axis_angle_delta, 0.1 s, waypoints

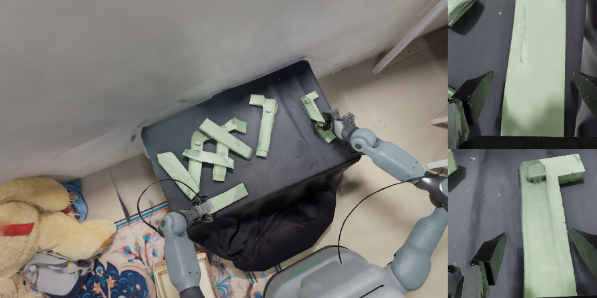R 668 -367 44, 67 8 -74, -1 -99 -11, 70. L 532 282 37, 3 -53 -85, -100 -4 0, 81. Camera 491 239 1496, 17 -9 -98, -46 -89 0

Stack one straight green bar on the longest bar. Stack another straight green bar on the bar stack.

right position: 0.2 1.9 1.7; rotation: -0.75 -0.03 -0.66 0.7; gripper: 7.2
left position: 0.4 0.0 1.6; rotation: -0.16 0.01 0.99 5.1; gripper: 8.2
